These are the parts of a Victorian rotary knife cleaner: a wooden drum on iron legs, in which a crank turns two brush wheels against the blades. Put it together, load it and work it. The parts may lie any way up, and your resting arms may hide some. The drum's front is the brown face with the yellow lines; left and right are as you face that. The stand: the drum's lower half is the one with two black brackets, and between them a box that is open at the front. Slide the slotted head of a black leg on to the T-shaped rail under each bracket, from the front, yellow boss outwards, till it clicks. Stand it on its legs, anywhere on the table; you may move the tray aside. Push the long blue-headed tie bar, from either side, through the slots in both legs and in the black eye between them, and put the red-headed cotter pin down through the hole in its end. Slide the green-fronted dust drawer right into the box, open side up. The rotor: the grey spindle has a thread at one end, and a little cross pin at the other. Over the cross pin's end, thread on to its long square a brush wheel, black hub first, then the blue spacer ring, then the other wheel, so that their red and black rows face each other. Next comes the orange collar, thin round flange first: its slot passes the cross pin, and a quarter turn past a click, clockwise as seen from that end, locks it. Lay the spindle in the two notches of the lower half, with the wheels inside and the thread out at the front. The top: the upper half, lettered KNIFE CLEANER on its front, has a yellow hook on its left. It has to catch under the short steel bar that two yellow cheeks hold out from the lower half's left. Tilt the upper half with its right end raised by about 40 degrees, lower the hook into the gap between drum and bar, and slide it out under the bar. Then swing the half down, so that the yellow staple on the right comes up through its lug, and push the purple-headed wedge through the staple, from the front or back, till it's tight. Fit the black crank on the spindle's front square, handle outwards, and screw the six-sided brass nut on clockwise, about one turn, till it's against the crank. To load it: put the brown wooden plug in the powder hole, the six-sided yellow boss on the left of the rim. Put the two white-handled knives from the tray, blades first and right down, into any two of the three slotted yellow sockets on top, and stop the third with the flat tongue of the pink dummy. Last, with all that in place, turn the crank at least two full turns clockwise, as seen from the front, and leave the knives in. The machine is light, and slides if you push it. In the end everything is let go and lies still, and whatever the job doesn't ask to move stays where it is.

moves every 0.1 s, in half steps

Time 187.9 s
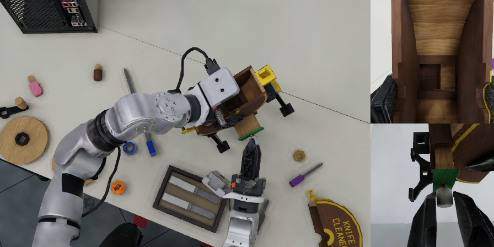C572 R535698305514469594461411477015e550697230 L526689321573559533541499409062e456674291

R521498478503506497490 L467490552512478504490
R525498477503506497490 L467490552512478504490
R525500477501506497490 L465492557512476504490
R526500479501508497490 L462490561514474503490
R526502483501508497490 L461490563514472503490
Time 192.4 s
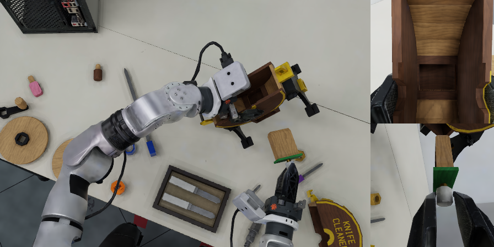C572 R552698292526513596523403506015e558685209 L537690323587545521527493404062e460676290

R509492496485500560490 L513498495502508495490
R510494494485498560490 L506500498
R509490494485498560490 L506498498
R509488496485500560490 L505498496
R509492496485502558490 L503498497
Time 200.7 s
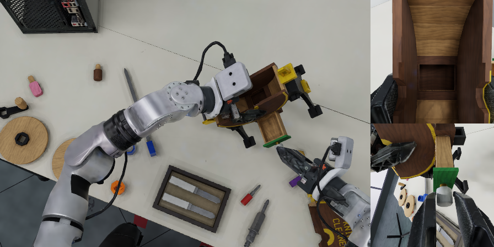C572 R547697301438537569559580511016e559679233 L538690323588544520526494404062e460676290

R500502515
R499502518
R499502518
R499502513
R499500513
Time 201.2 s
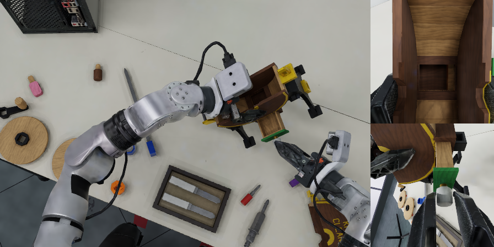C572 R546697304438537569559580510016e558678235 L538690323588544520526494404062e460676290

R498500516
R498500516
R498502516
R498500516
R499500513e497486510
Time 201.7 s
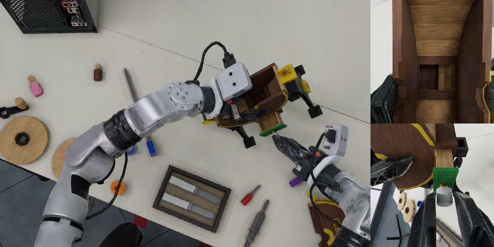C572 R545697307438537569559580510016e557677238 L538690323588544520526494404062e460676290

R499500513
R498500516
R497500514
R498500516
R498500516
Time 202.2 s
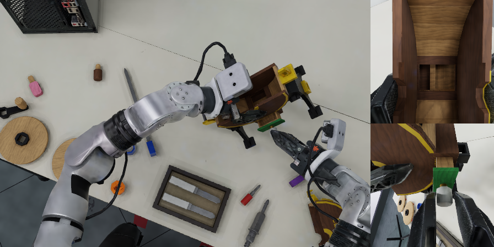C572 R544698310438537569559580510016e556676241 L538690323588544520525493403062e460676290

R498500516
R497500514
R498500516
R499500513
R497500514
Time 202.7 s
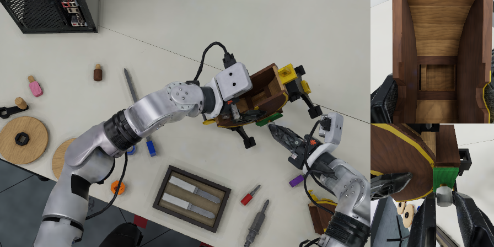C572 R544698313438537569559580510016e555675244 L538690323588544520525493404062e460676290

R498500516
R497500514
R497500514
R497500519 L500500496
R498500516 L502500495
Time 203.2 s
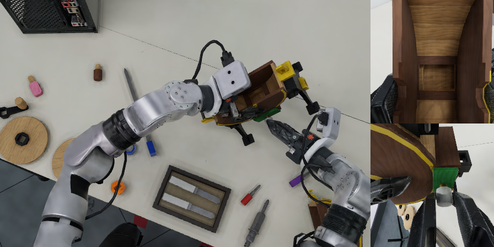C572 R543698315438536569558581510016e553673247 L537690325587544523528495404062e460676290

R500500511 L505500491
R503500507 L506500489
R501500508 L504500490
R501500508 L505500491
R503498507502500495500 L505500491
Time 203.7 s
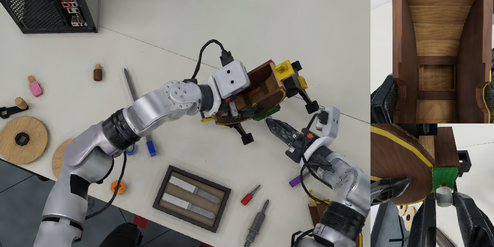C572 R543698315437536569557581510016e552673248 L537690325587544523528495404062e460676290

R500498506502500495500 L505500491
R502498506501500493500 L504500490
R500498506501500493500 L504500490
R502498506 L504500490
R502498506 L504500490
R504498499502500495490 L504500490
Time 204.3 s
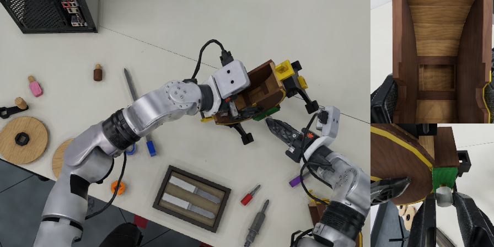C572 R543698315437536569558581510016e552673248 L537690325587544523528495404062e460676290

R507496491502500495490 L504500490
R505496491502500495521 L505500491
R503496497502500495521 L502500495
R501496502501500497514 L498500505
R501494502 L490502519503492501490
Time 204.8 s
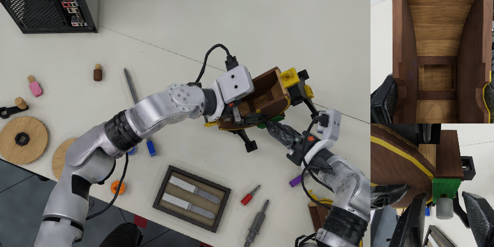C572 R543698314438537569559580510035e554674246 L539690321588543518523493403062e461676290

R503496501 L493502514503494501490
R501496502 L494502511
R501496502 L495502509
R511490489 L498500505
R520488479
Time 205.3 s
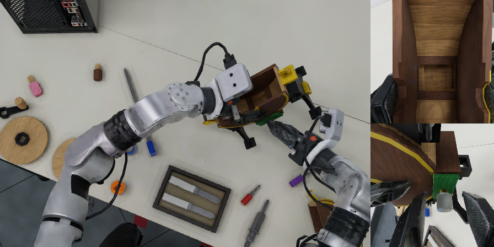C572 R545697314439537570560579510035e554673245 L538690323588544520525494403062e460676290

R523486471
R522492469
R523494467
R523494467
R515500479
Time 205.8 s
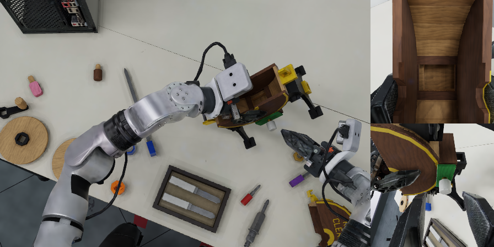C572 R549693308438536570559580511035e557671241 L538690323588544520525494403062e460676290

R506506489
R504510494
R503508497
R505510496
R505510496
R506508498
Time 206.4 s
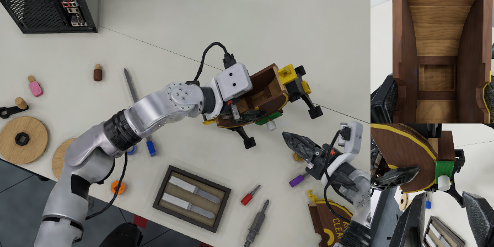C572 R550693307438537569559580511035e557671240 L538690323588544520525494403062e460676290

R504504499
hold
hold
hold
R479512491513492484500
R458528482526484468500
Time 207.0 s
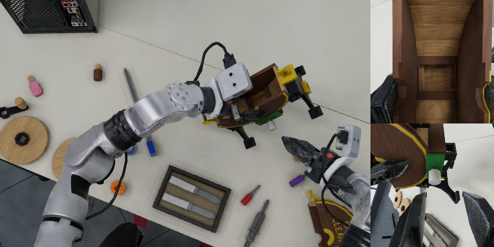C572 R550698304440541568564576511035e558674237 L538690323588544520525494403062e460676290

R438520480540476460500
R433506488546474458500
R431508489545476456500
R428514488542478455500
R419520487538482450500
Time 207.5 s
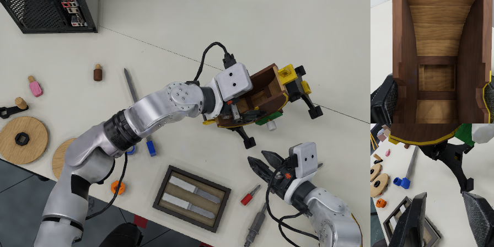C572 R535706299440543568579545541035e559685225 L538690323588544520525494403062e460676290

R409524489537484448500
R390526490531488449500
R378532491525494449500
R374534482511502448500
R379542473497508445500
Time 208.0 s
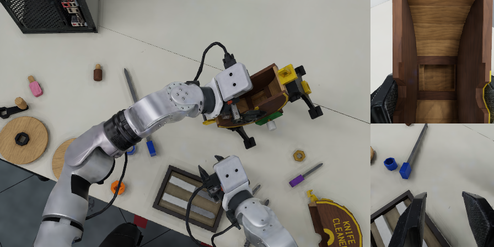C572 R510713298456552573587504549035e552694228 L538690323588544520525494403062e460676290

R392544483477512453500
R398554494457514463500
R420558511446516474500
R435558520443516482500
R450550525452518489500
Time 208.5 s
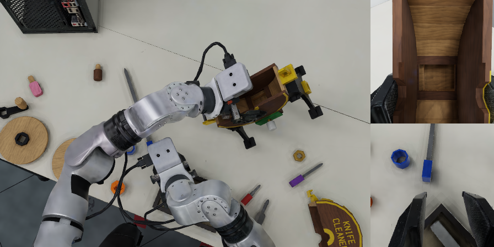C572 R489720302477577559591496541035e531696252 L538690323588544520525494403062e460676290

R453542521458516493500
R464534519466514496500
R467526515471510499500
R479520506483506500500
R487512501492502501500
